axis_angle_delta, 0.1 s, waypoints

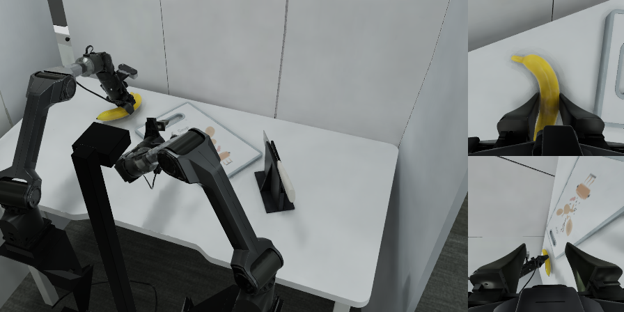R 338 81 140, 94 7 -33, -31 -18 -93, 70. L 546 339 22, 28 -12 -95, -34 -94 1, 34. Camera -589 -472 1029, 69 26 -67, 35 -94 0

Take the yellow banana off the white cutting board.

right position: 0.0 0.0 0.0; rotation: -0.36 0.44 0.83 0.5
left position: 0.0 0.0 0.0; rotation: 0.98 0.02 -0.19 0.1; gripper: 6.2
